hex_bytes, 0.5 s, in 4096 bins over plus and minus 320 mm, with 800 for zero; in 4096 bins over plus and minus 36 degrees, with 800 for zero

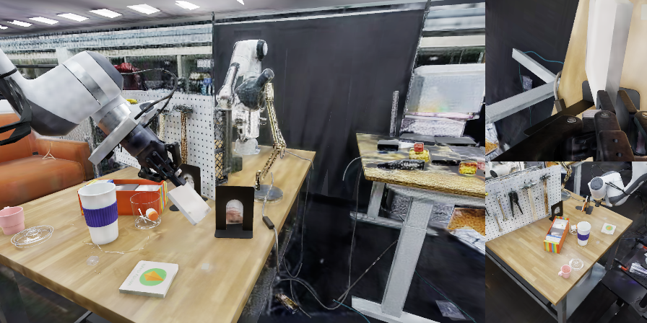R -151 231 554, 66 75 -4, -74 66 9, 10. Camera 438, 1 30 95, 100 -3 0

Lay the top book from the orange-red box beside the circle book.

9AC75F9EA80F8DB952FEF
